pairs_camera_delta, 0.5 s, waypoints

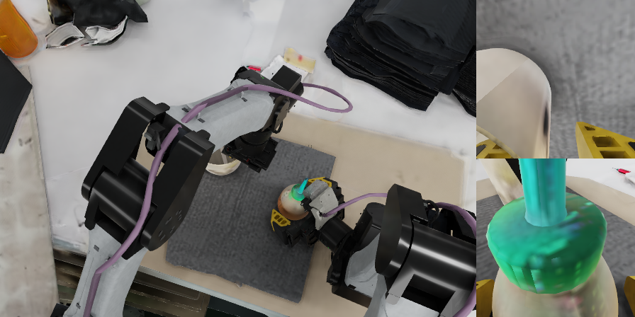R 116 84 770, -61 -54 58, 76 -59 26, 94. L 12 1 774, -12 36 93, 88 47 -7, 27. Camera 777, 0 -40 -92

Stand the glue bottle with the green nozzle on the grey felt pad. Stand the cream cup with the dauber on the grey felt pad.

R: position x=+31 y=+28 z=-33 rotation rx=-0.7 ry=-0.1 rz=+0.2 grip=+1 | L: position x=+3 y=-24 z=-59 rotation rx=+0.9 ry=-0.2 rz=+0.1 grip=+1
